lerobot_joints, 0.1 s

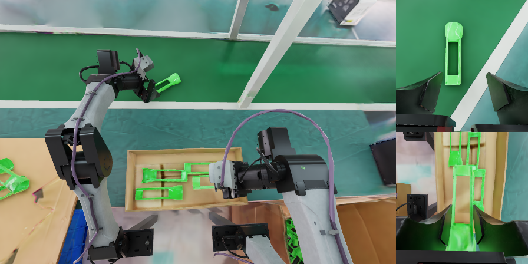R joints 0 71 66 -85 -44 -91, 185 -116 182, 0 70 -72, 100 2 2, 39. L joints 3 141 118 -28 48 40, 587 129 69, 47 -72 -52, -83 -56 3, 87. Camera 148 -3 701, 35 -8 -93, -3 -100 8
{"right_j1.pos": 0.3, "right_j2.pos": 70.9, "right_j3.pos": 66.0, "right_j4.pos": -84.6, "right_j5.pos": -44.2, "right_j6.pos": -91.2, "right_grip.pos": 45, "left_j1.pos": 2.7, "left_j2.pos": 140.5, "left_j3.pos": 117.8, "left_j4.pos": -27.9, "left_j5.pos": 47.7, "left_j6.pos": 39.9, "left_grip.pos": 100}

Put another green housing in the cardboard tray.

{"right_j1.pos": 0.1, "right_j2.pos": 70.2, "right_j3.pos": 64.9, "right_j4.pos": -85.7, "right_j5.pos": -45.6, "right_j6.pos": -92.2, "right_grip.pos": 0, "left_j1.pos": 3.0, "left_j2.pos": 147.2, "left_j3.pos": 126.3, "left_j4.pos": -21.5, "left_j5.pos": 50.9, "left_j6.pos": 35.7, "left_grip.pos": 100}
